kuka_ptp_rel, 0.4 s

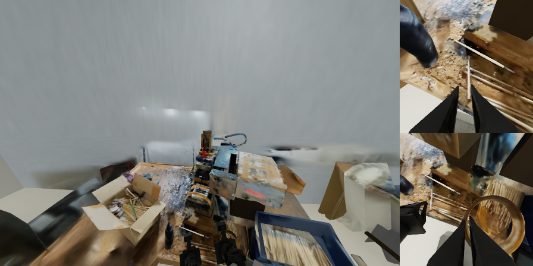R joints -8 -30 46 109 -63 -39 -51, 498 -52 144, 63 13 -77, 20 -98 0, 8. L joints -10 1 -18 -94 25 31 -39, 516 120 49, 68 19 -71, 27 -96 1, 24. Torso joints -54. Base. Camera 145 58 885, 94 0 -33, 0 -100 0

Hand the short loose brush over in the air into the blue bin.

R: PTP_REL {A1 5.30, A2 -6.17, A3 -4.18, A4 6.96, A5 1.17, A6 2.17, A7 1.78}
R: GRIP(0.0)
L: PTP_REL {A1 0.95, A2 0.36, A3 -0.44, A4 1.51, A5 -0.11, A6 -0.32, A7 1.17}
L: GRIP(24.5)
